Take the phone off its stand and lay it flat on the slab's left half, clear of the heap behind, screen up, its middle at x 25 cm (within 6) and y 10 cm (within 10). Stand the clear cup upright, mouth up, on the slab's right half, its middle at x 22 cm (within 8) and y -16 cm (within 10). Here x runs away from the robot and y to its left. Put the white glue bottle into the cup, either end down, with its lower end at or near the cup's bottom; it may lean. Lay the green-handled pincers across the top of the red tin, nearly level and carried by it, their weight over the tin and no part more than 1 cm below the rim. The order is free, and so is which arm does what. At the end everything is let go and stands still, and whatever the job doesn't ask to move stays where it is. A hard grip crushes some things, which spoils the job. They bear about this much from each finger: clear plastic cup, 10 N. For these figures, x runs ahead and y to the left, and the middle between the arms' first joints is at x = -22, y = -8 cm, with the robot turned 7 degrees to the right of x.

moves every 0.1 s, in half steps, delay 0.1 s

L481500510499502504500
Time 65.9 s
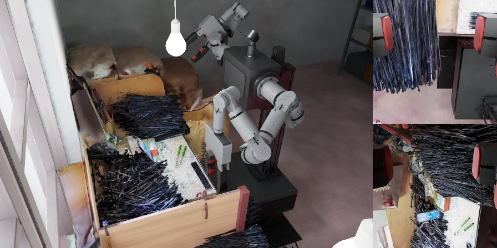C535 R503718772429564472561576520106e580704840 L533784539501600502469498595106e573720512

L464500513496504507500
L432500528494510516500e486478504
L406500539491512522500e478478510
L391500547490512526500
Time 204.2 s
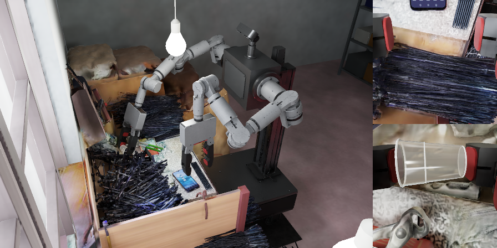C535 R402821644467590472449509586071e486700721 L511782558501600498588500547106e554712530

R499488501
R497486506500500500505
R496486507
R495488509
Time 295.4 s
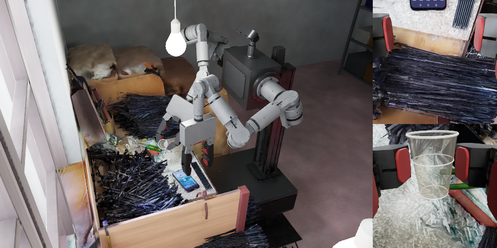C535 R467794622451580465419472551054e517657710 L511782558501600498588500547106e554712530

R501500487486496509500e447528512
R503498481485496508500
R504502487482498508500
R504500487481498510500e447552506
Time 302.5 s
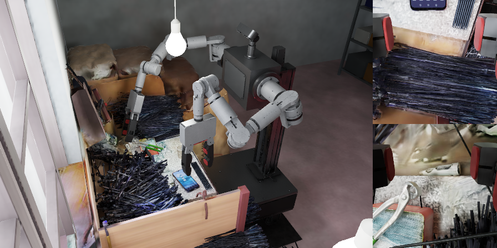C535 R405804656472588462465527590106e475687751 L511782558501600498588500547106e554712530

hold
R505498486490502499500
R508496473481502497500
R513496458470504495500
R517496448463506494500e494510546
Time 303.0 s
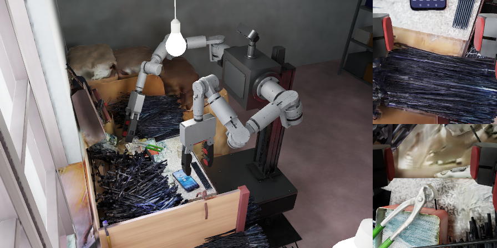C535 R407802650473584453465537586106e475687754 L511782558501600498588500547106e554712530

R516510458470506495500e497508521
R508516467481504497500
R507526480491502498500
R505526488
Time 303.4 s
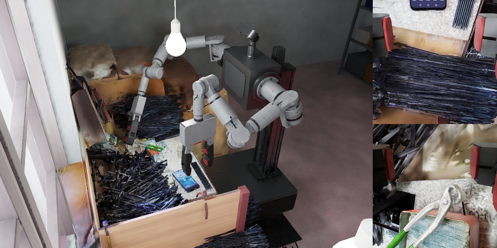C535 R410805642474575439469553579106e474691759 L511782558501600498588500547106e554712530

R503514494
R501504499
hold
hold
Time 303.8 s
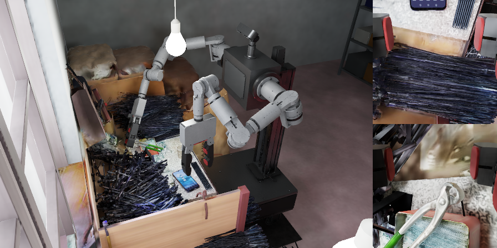C535 R410808642474575439470554579106e473693759 L511782558501600498588500547106e554712530

hold
R500502500
R499504501
R500504500
R500506500
R500506500
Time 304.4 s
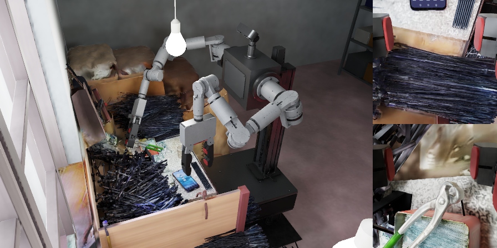C535 R410809642474575439471554579106e473693759 L511782558501600498588500547106e554712530

R500506500e502492489
R500504500e502492489
R500504500
hold
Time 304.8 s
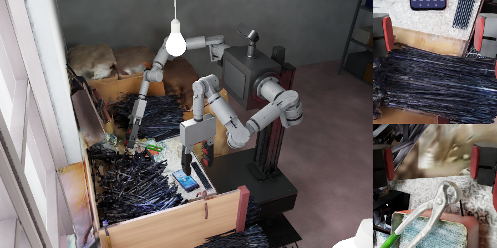C535 R410810642474575439470554579106e474693757 L511782558501600498588500547106e554712530

R500504500
R500506500
R500506500
R501506501
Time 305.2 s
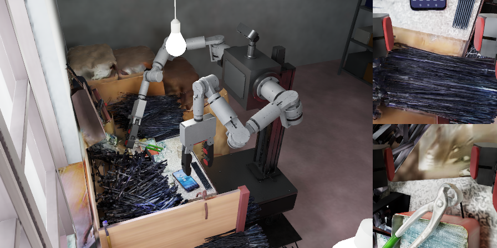C535 R410810641474575439470554579106e474693757 L511782558501600498588500547106e554712530

R500500500
hold
hold
hold
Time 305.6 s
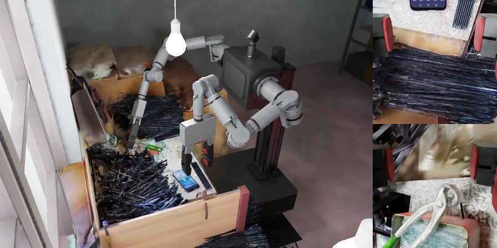C535 R410810641474575439470554579106e474693757 L511782558501600498588500547106e554712530

hold
R493502499
R487504496
R487502494
R487502494
R487502496
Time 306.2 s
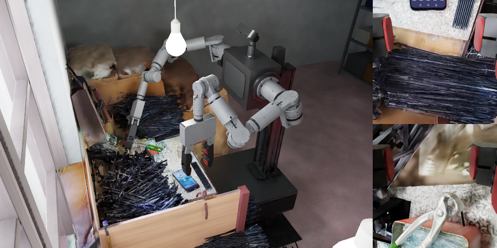C535 R407810640474574439471554579106e473696756 L511782558501600498588500547106e554712530

R488500495
R494484497e504484487
R497468500501500501500e505466488
R492474512522500509500
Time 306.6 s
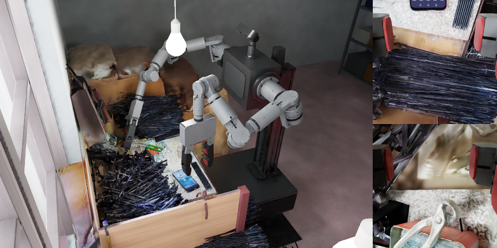C535 R405809640474575439470553579106e474695753 L511782558501600498588500547106e554712530

R486488522539498516500
R486496525548496519500
R487502523549496520500
R484510526542496519500
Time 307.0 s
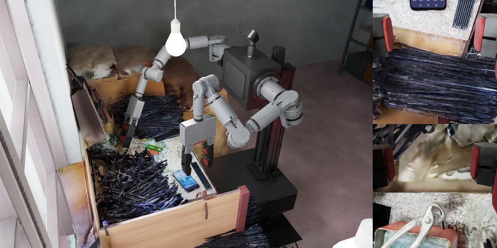C535 R402807645466586462465526590106e481685736 L511782558501600498588500547106e554712530

R494514516533496514500
R498514511525498509500
R499510510516498506500
R501506501507498504500
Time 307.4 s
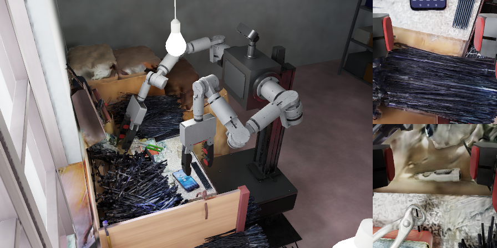C535 R400809649458589481463502593106e488687720 L511782558501600498588500547106e554712530

hold
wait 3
R500502500
R500504500
R499506501
